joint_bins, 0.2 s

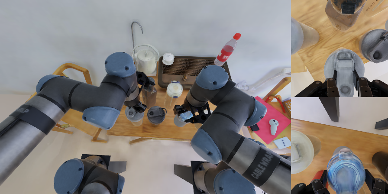R joints -42 -66 -135 -70 90 -143, 293 -174 148, 0 0 -100, -19 98 0, 75. L joints -106 -70 -124 -76 90 11, 285 84 202, 0 0 -100, -46 -89 0, 34. Camera 71 -2 752, 45 6 -89, 6 -100 -3

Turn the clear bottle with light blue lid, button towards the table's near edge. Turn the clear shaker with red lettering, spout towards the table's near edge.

127 127 128 129 128 136 104 128 127 128 129 128 90 26
